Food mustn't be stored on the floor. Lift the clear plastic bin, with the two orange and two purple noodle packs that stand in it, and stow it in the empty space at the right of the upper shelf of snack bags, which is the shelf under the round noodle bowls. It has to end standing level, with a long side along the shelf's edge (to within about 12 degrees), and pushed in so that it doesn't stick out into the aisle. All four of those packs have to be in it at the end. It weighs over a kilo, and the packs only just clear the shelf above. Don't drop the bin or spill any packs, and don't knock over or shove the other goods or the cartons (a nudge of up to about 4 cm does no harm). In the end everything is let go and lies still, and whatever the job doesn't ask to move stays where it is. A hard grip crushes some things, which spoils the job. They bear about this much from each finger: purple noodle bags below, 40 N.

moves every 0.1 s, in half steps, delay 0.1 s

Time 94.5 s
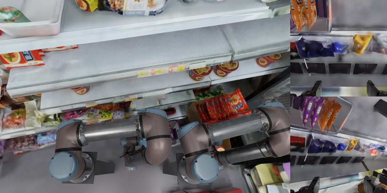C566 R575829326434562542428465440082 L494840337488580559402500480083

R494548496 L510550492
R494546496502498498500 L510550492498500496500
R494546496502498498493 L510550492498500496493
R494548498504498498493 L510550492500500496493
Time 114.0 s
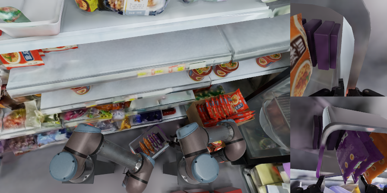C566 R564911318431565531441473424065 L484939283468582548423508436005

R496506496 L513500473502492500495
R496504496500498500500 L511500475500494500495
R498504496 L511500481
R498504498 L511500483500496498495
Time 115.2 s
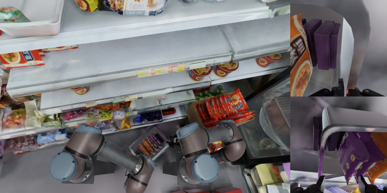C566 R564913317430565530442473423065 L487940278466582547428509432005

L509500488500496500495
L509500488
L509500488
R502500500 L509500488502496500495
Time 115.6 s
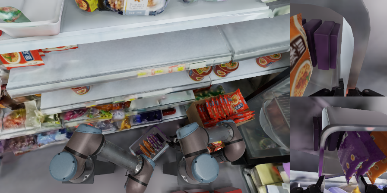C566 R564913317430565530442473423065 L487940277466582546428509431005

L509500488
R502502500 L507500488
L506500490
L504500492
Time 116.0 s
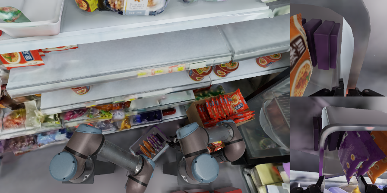C566 R564913317430565530442473423065 L488940276465581546429509430005

L502500494
L502500494
L502500496
hold
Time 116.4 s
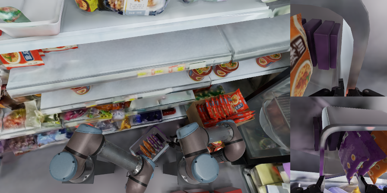C566 R564913317430565530442473423065 L488941275465581546430510430005

hold
hold
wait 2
R502510500 L500500500500498498537
R504522502 L500500500500498498537
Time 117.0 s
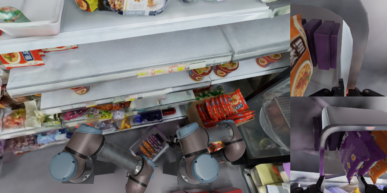C566 R564913317430565530442473423065 L489941275465581547430510430005

R506534504500502498500 L500500500500498498537
R508542506502502496500 L500500500500500500537
R508546506 L506500492502502502523
R506548506 L515500485506504506508
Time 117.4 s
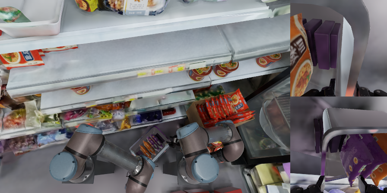C566 R564916318431566531441474423065 L489941275465581546430510429039

R506548506502504496500 L523498477508506508500
R506548506 L529500471510508508500
R506546506 L529500471510508508500
R506546506502502498490 L527500471512510509500
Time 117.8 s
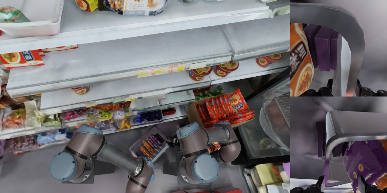C566 R565922318432566532440475424065 L491940272464579549428510431042

R506546506502502498490 L527500471512508511500
R504544506502502498490 L527500473512508511500
R504542506 L525500475510508508500
R504538506 L523500477510508508500
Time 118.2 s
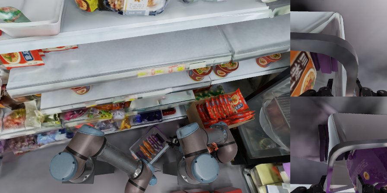C566 R566928319433567533439476424056 L495940269463576554426510434042

R504534504502502498500 L521500479508508506500
R502528504 L517500483508506506500
R500526504502502498487 L515500485506506506500
R500524504502502498487 L515500485506504506500
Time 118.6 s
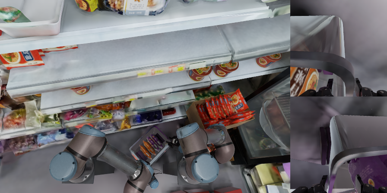C566 R566932319434567534439477424054 L497940266462573557424510436042

R500522502500500500487 L513500487506504504500
R500520502 L513500487506504504500
R500518502 L511500488506504504500
R500518502 L510500490506504504500
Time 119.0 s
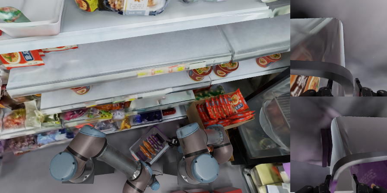C566 R566935320434567534438478424041 L499940264462571559422510438042

R500516502 L508500490504504504500
R500514502 L508500492504504504500
R500512502 L508500492
R500512502502502498500 L506500494
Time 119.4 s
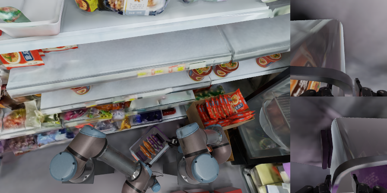C566 R566936320434567534439477424041 L500940263461569561421510439042

R500510502 L506500494
R500510502 L504500494502502502500
R502510502 L504500496
R502508502 L504500496504502502500
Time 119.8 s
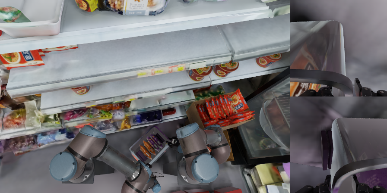C566 R566938320434567534438478425041 L501940262461568562421510439042

R502508502 L504500496
R500508502 L504500496
R500508502 L504500496504502502500
R500508502 L504500496
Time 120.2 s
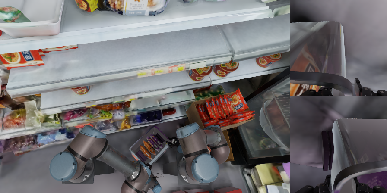C566 R566939320435567535438479425041 L502940262461567563421510440042

R500508502 L504500496
R500508502 L504500496502502502500
R500506502500500500460 L502500498502502502460
R500504502500500500460 L502500498502502502460
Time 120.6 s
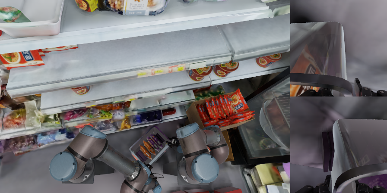C566 R566940320435567535438479425041 L503940261461567564420510440042

R500502502500500500460 L500500500500502502460
hold
R500500500500500500469 L498502502500502502474
R500500500500500500483 L498502502500500502489
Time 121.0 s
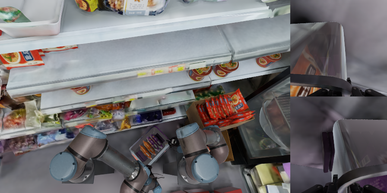C566 R566940320435567535438479425013 L503940261461566564420510441010

R498500500500500500489 L500502502500500500492
R498500500500500500489 L500502502500500500492
R498500500500500500489 L500500502500500500492
L500500500
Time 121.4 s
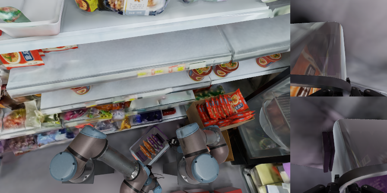C566 R566940320435567535438479425010 L503940261461566564420509441009

R498488500 L498490502
R496476502 L496478502
R494464502 L496466504
R496458502 L498456500
R494454502 L498450500
R494452502 L498448500
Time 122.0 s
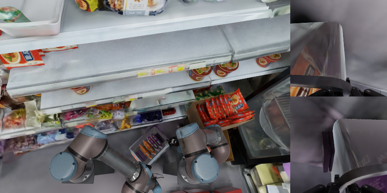C566 R565937321435567535438479425011 L502937261461566564420509441009

R496450504 L498448502
R496450504 L498448504
R498450504 L498448506
R498450504500502502490 L498448508500502498492
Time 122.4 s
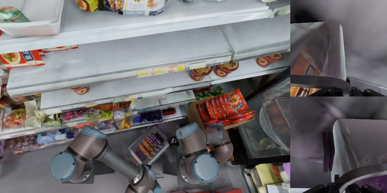C566 R565931321435567535438479425011 L501931262460566564420509441009

R500450504 L498448510
R500450504 L498448510
R500450506 L498450510
R498452506500502500490 L498450510500504498492
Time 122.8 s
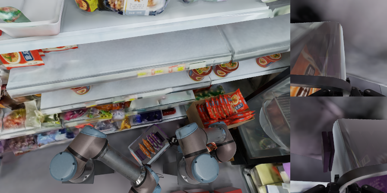C566 R564925321435567535437478425011 L500926263461566565419509442009

R502452504500504500490 L497450512
R506452504500506500490 L499450516500506498492
R510452502500508500490 L501450518500508498492
R514452503500508500490 L503450518500508498492
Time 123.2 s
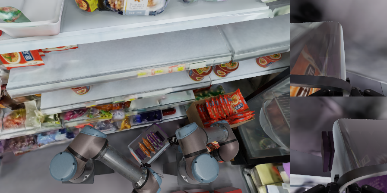C566 R564920322435567536436478426011 L499920264462566565418509443009

R514452503500508500490 L503452520500508500492
R516454503500508500490 L503452520500508500492
R518456503500510500490 L505454522500510500492
R522458501500512500490 L507454524500510498492
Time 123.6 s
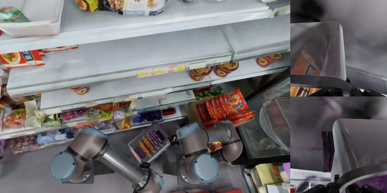C566 R566914322436567538434479428011 L499915267464566566416509446009

R526458499500512500490 L509456528500512498492
R528458499500512500490 L509456528500512498492
R530458499500514500490 L511456531500514498492
R530458499500514500490 L511456531500514498492
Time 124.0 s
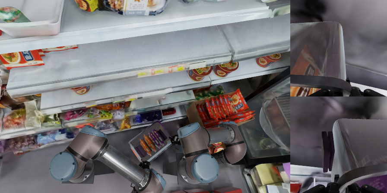C566 R568909322438567541430479431011 L499910270467566568414509450009

R530460499500514500490 L511456531500514498492
R530460499500514500490 L511458531500514498492
R530462499500514500490 L513458531500514498492
R532462500500514500490 L515460531500514498492
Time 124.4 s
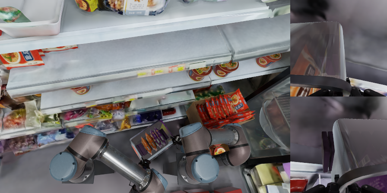C566 R572905322441567545427479435011 L499905274471566570411509455009

R532462500500514500490 L514460533500514500492
R532462500500514500490 L516460533500514500492
R532462498500514500490 L516460533500514500492
R532464498500514500490 L516460535500514498492
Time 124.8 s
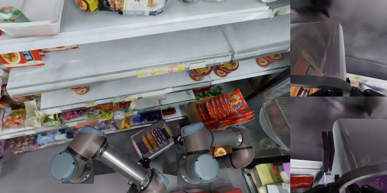C566 R575900322444567548423479440011 L500901278475566571409509460009

R532464498500514500490 L514462535500514498492
R532464498500514500490 L514462535500514498492
R530464499500514500490 L514462535500512498492
R530464499500514500490 L516460535500512498492
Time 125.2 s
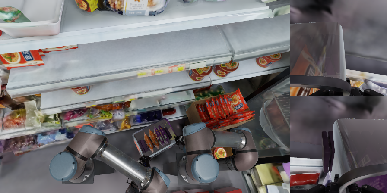C566 R579896322447567551420479444011 L501897282480566573407509465009

R528464499500512500490 L516460533500512498492
R528464499500512500490 L516460533500512498492
R526462499500512500490 L516460533500512498492
R526462501500512500490 L516460535498512498492
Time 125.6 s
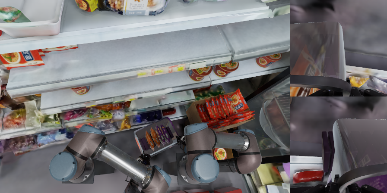C566 R582892322449567554417479449011 L503893286483566574405509470009

R526462501500512500490 L516460535498512498492
R526462501500512500490 L514460535500512498492
R524462501500512502490 L514458533500512498492
R522462503500510502490 L515458531500510498492
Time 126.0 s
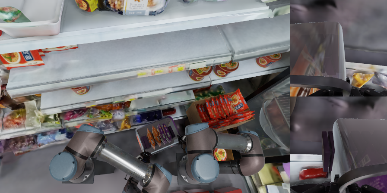C566 R585888322452567556414479453011 L504888290487566574404509475009

R520460503500510502490 L515456531500510498492
R520460503500510500490 L515456529500510498492
R518458503500510500490 L513456529500508498492
R518458505500510500490 L513456529500508498492
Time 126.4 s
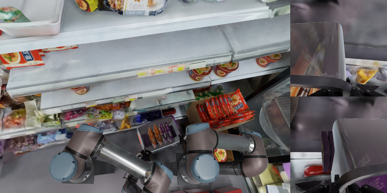C566 R587883322454567558413478456011 L505884294490566575403509479009

R518458505500510500490 L515456529500508498492
R518458505500510500490 L515456529500508498492
R516458505500508500490 L513454529500508498492
R514456505500508500490 L511452527500508498492
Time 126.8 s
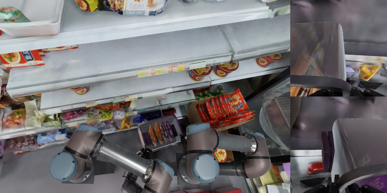C566 R589879323457567560411478460011 L506879297493566575402509483009

R512456505500506500490 L511452525500506498492
R512454507 L511450523500506498492
R510454506500506500490 L511450523
R510454506 L509450522500506498492
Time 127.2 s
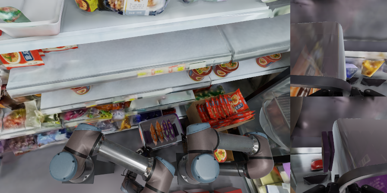C566 R591874324458567561410479462011 L506874301495566575401509486009

R510454506500506500490 L509450522
R510454506 L509450522500506498492
R508452506 L509448518
R506450506 L507448516
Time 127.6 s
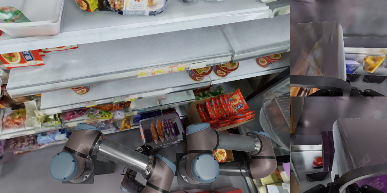C566 R592868324460567562409479464011 L507869303497566575401509488009

R504450506500504500490 L505446514
R502450506 L505446512
R502450504 L503446512500502500492
R502450504 L505446512
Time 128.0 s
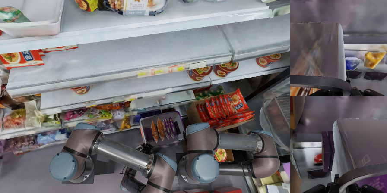C566 R592863325461567563409479465011 L507863305498566575401509489009

R502448504 L505446512
R502450506 L505446512
R500448506 L504444508
R498448506 L504444506
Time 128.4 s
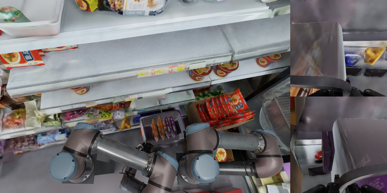C566 R593857326461567563408479466011 L507857306498566575401509490009

R498448504 L502444504
R498448504 L502444502
R498448504 L502444502
R498448504 L502444502
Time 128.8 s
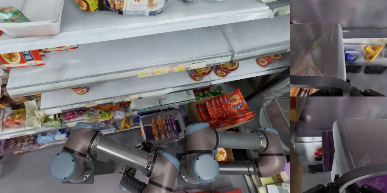C566 R592851326461567563408479466011 L507852307498566575401509490009

R498448504 L502444502
R498448504 L502444502
R498448506 L504444500
R498448506 L504444500
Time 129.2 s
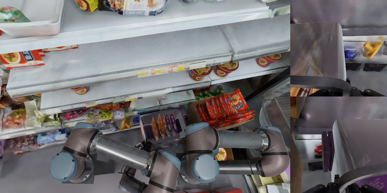C566 R592845327461567563408479466011 L507846307498566575401509490009

R500448506500498500490 L506444500500498498492
R500448506 L506446500
R500448506 L506446498
R500448506500496500490 L506446498500496498492
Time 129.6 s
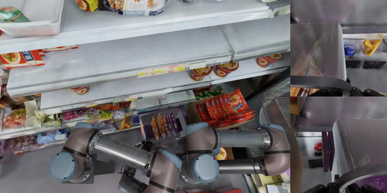C566 R592839327461567563409479466010 L507840307498566575401509489009

R500448506 L506446498
R500448508 L506446498
R502450508 L508446500
R504450510 L510446502500496498492
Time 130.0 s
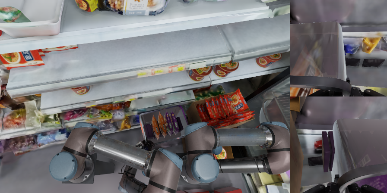C566 R592833328460568562409479464010 L507834307497566575401509488009

R506450510500498502490 L512446505
R507450512 L514446505
R509450512 L516448507
R509450512500496502490 L516448507500496498492
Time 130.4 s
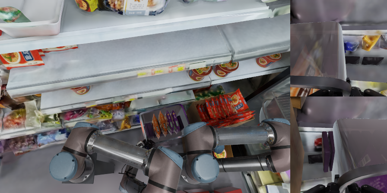C566 R593828329460568562409479464010 L508828307496566575401509487009

R509450512 L518448507
R509452512 L516448507
R509452514 L516448509
R511452515 L517448511
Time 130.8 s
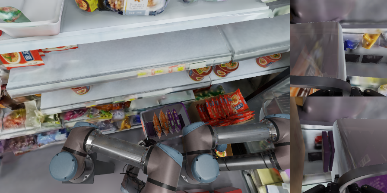C566 R595822331459567561410479463010 L510822308495566575401509486009

R511452515 L517450515
R513452515 L519450515
R513452515 L519450517
R513452515 L517450517
